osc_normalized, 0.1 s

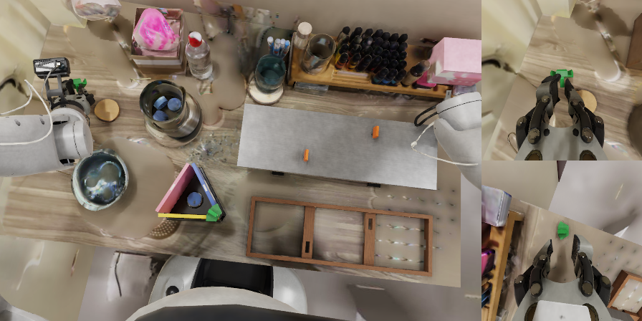R 532 -480 66, 20 -46 -87, -91 -41 1, 38. L 473 501 78, 66 38 -65, 37 -91 -17, 7. Camera 223 24 913, 17 3 -99, 18 -98 0

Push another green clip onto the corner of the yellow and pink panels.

[0.000, 0.000, 0.000, 0.000, 0.000, 0.000, 0.35, -0.112, -0.127, 0.044, 0.032, 0.177, -0.091, 1.00]
